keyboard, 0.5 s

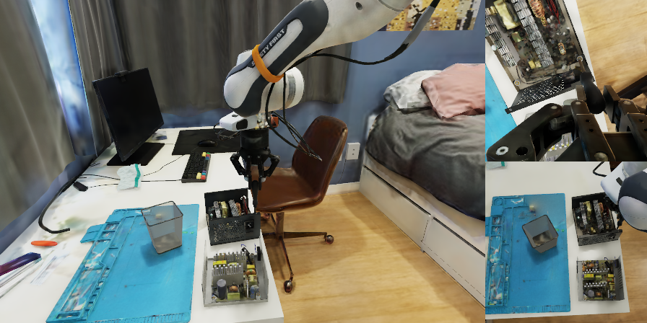R 27 365 675, 0 100 -4, 98 -1 -19, 20. Camera 535, -1 40 92, 100 2 0

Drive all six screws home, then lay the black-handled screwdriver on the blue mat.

> f1 e1 x20
